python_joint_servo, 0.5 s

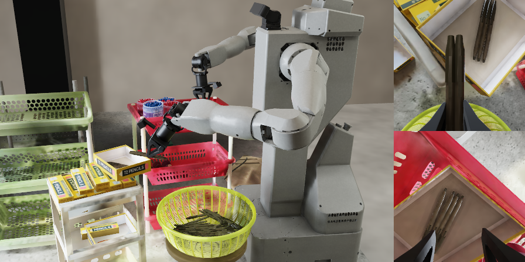R joints -62 -93 75 132 1 12 80, 328 -345 678, -12 11 -99, 64 77 1, 48. L joints 54 66 -66 -112 107 41 -39, 609 248 656, 56 -19 -81, -25 -97 5, 17. Camera 588 1736 1286, -10 -93 -34, -99 11 0
right.servo_j([-1.081, -1.624, 1.305, 2.302, 0.010, 0.213, 1.402])
right.gripper.move(0.048)
left.servo_j([0.943, 1.152, -1.150, -1.957, 1.868, 0.723, -0.688])
left.gripper.move(0.017)

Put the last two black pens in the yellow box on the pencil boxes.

right.gripper.move(0.049)
left.servo_j([1.127, 0.850, -1.298, -1.594, 1.758, 0.885, -0.493])
left.gripper.move(0.013)
